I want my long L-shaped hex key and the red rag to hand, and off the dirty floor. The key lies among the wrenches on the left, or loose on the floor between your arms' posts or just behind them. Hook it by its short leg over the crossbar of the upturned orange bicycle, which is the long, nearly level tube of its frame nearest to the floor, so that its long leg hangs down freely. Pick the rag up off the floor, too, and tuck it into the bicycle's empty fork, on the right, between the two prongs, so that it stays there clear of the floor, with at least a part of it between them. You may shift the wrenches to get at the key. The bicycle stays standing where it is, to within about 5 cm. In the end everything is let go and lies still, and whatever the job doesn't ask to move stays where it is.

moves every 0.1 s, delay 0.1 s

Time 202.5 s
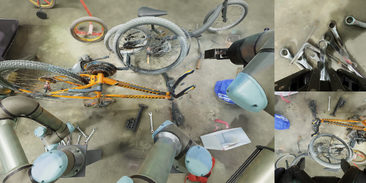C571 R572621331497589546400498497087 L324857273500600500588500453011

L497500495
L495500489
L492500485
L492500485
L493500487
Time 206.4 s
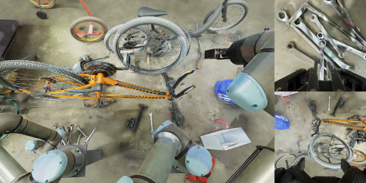C571 R572621331497589546400498497087 L312858249500600500588500453024

L499483500
L499489500
L499494500
hold
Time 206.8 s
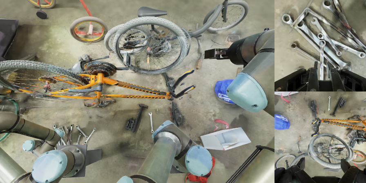C571 R572621331497589546400498497087 L312853250500600500588500453024

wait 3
L500500500500499500500
L502501502499497499500
L505502505498494498500
L507502508497491497500
L509502510496488497500
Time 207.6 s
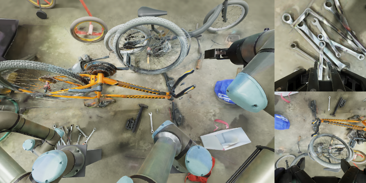C571 R572621331497589546400498497087 L313853250502600498590498457024

L511503511494486497500
L513503512493484498500
L514503512491483498500
L515502513491481498500
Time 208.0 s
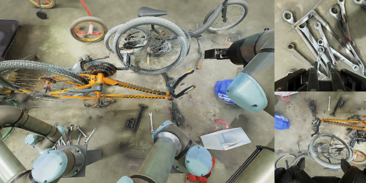C571 R572621331497589546400498497087 L318854254506599492596492475024

L516502513490481499500
L516501513489480500500
L516500512488480502500
L516499511488480503500
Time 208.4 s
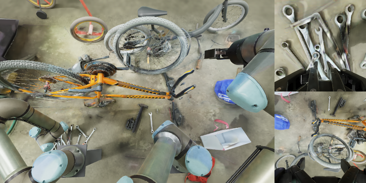C571 R572621331497589546400498497087 L324855258510598481599490500024

L516499510488481504500
L516498508488482504500
L514497508489483505500
L512497507490485506500
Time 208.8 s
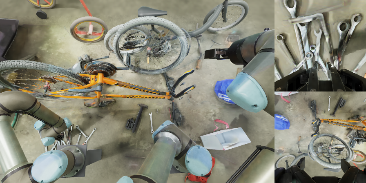C571 R572621331497589546400498497087 L330854261511594469597497525024

L511497506491487506500
L509497505491489506500
L507497505493491505500
L505498503495493504500
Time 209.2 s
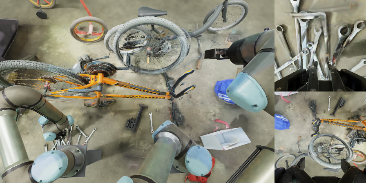C571 R572621331497589546400498497087 L333853263510591460591508540024

L503499502497496502500
hold
hold
hold
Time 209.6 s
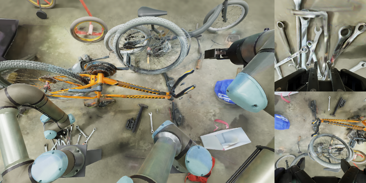C571 R572621331497589546400498497087 L335853264510590457589512544024

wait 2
L500506502
L499512503
L500512502
L501513500
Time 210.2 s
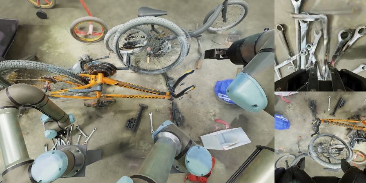C571 R572621331497589546400498497087 L334855265509590457589512544024

L502514500
L501513500
L502511497
L502510496
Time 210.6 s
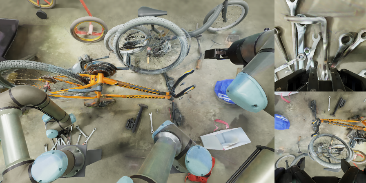C571 R572621331497589546400498497087 L334859266509590457589512544024

L503513493
L503512493
L502508494
L502504496
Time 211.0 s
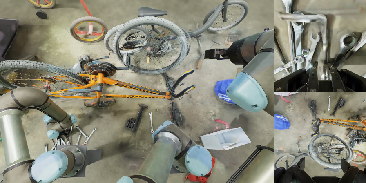C571 R572621331497589546400498497087 L334863265509590457589512544024

L501501497
L501501497
L501501497
L501501497
L501501498
hold
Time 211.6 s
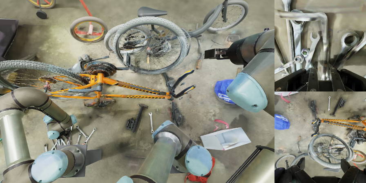C571 R572621331497589546400498497087 L334863264509590457589512544024

hold
L501500500500500500476
L500500500500500500476
L500500500500500500479
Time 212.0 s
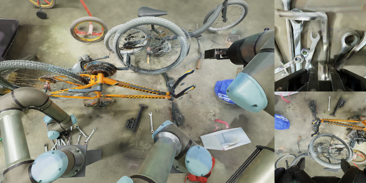C571 R572621331497589546400498497087 L334863264509590457589512544017

L500500500500500500490
L500500500500500500490
L500500500500500500490
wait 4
L500496500
L500491500
L500485500
L498483503
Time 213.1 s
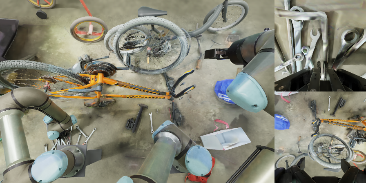C571 R572621331497589546400498497087 L335862263510590457589512544011

L499485502
L499485503
L499484502
L498482503
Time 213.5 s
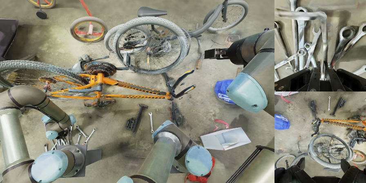C571 R572621331497589546400498497087 L335856263510590457589512544011

L498486502
L499492502
L499497502
L499499502
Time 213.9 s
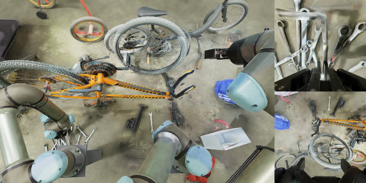C571 R572621331497589546400498497087 L335852263510590457589512544011

L499499502
L499499502
L499499502
L499499502
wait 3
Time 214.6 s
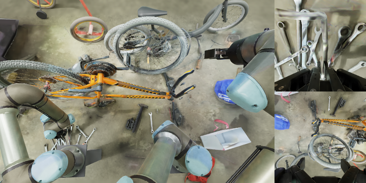C571 R572621331497589546400498497087 L335852264509590457589512544011

hold
L505494501501502498490
L518479504502508493490
L538457506503517485490
L556435506505524478490
L568419501506528474490
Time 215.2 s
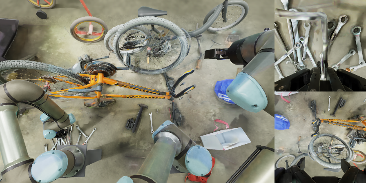C571 R572621331497589546400498497087 L343842265514589457595500533011

L573411494508530472490
L572410487508529472490
L565416482508526474490
L552431481506520480490
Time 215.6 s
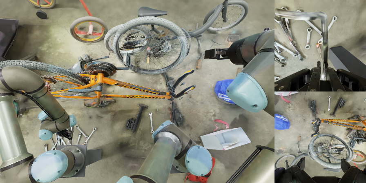C571 R572621331497589546400498497087 L369811261530585457594465496011

L533455486504513487490
L514480493502506494490
L503496498
hold
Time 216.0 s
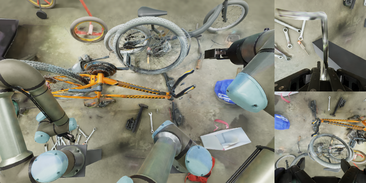C571 R572621331497589546400498497087 L380796257536582455586452481011

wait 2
L501502502500501500490
L501505511503504501490
L502511525507508503490
L505516539511512504490
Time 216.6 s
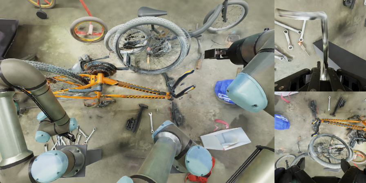C571 R572621331497589546400498497087 L380797259534583456585453477011

L511520550514515504490
L519522560517519503490
L529522567520522502490
L541521572522524501490
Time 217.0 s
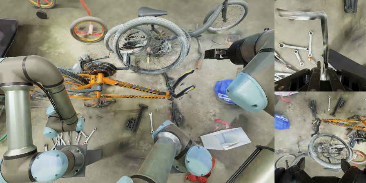C571 R572621331497589546400498497087 L385804278523592467580463452011

L554518571523526499490
L568514568524527498490
L580509560525527495490
L589504550525527493490
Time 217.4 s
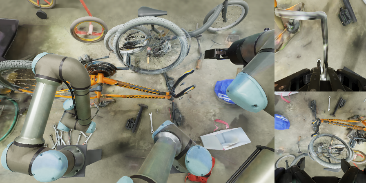C571 R572621331497589546400498497087 L407810303518598489558481421011

L595500537524527491490
L598495523522527489490
L596492510520525488490
L590489498517523487490
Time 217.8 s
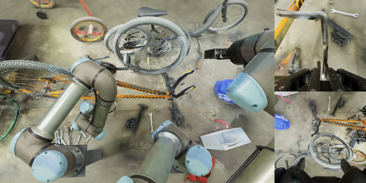C571 R572621331497589546400498497087 L441809315530595510527502404011

L581488489515521488490
L569487484512518488490
L556489482510515490490
L541491484507511492490
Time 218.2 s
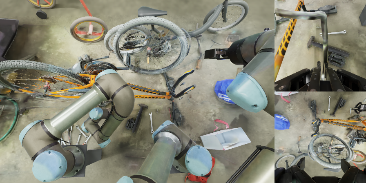C571 R572621331497589546400498497087 L469804311548586517504517402011

L524495489504506495490
L510498495501502498490
L502500499
hold
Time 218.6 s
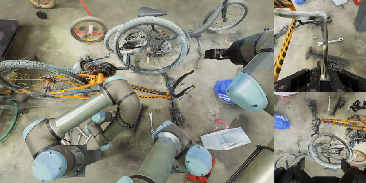C571 R572621331497589546400498497087 L478803307555582517497522402011

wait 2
L503502502501500499490
L509509508502498498490
L518519517503496495490
L527529525503493493490
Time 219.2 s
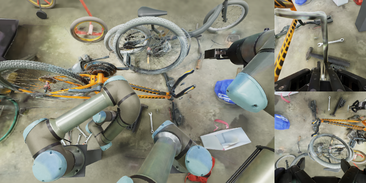C571 R572621331497589546400498497087 L480804309556581518499523403011

L534535531504492490490
L539539535504490489490
L543540538504489487490
L544538538504488485490
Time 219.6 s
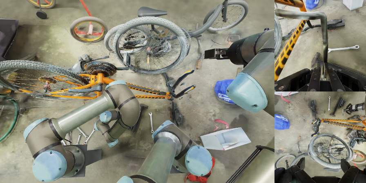C571 R572621331497589546400498497087 L493816320563572528512527404011

L544535538504488484490
L541530534503489483490
L538525532502490484490
L533520527502491484490
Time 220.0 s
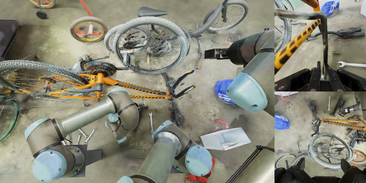C571 R572621331497589546400498497087 L509828333571557541532526409011

L529515523502492486490
L522511517501493488490
L516507512500495491490
L509505506500497494490
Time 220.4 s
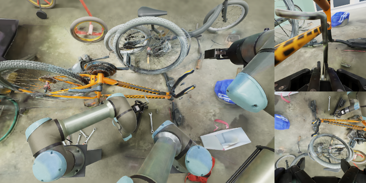C571 R572621331497589546400498497087 L520833341576543549545521413011

L504503502
hold
hold
hold
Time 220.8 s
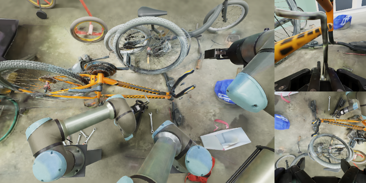C571 R572621331497589546400498497087 L521834342576540550547519414011

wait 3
L500507510
L499520528500498500490
L498525537501497500490
L498517524
L499505508
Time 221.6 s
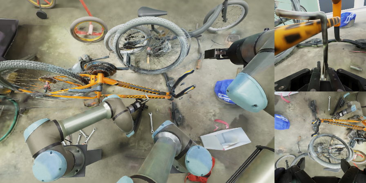C571 R572621331497589546400498497087 L522839351576540552549519415011

L498503500
L498503500
L498502500
L498502500
L498502500
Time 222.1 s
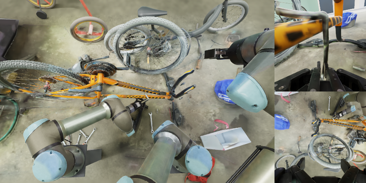C571 R572621331497589546400498497087 L522840352576539553549520415011

L499502500
L499502500
L499502500
L499502501
L499502501
L499502500
L499502500
L499502500499499500529
L499502501499499500529
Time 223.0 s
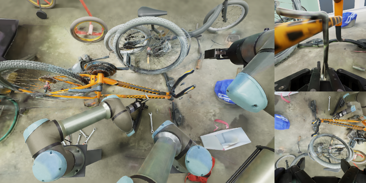C571 R572621331497589546400498497087 L522840352575539553549519415011

L499502501499500500529
L500501500500500501517
L499501500500500500505
hold
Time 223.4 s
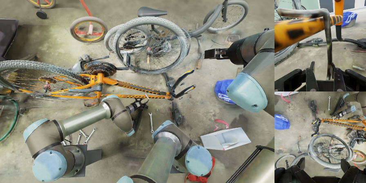C571 R572621331497589546400498497087 L521840352575540553549519415040

L501499501
hold
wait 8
L497498495
L487493482
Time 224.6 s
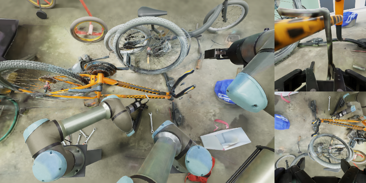C571 R572621331497589546400498497087 L521840352575540553550519415040

L474485466
L465474457
L462469455
L466468461
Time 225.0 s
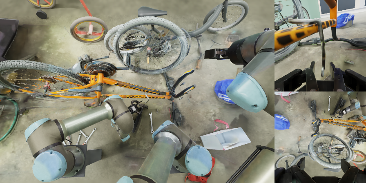C571 R572621331497589546400498497087 L510835340575540553550519415040

L478475474
L490486489
L499495498
L502498501
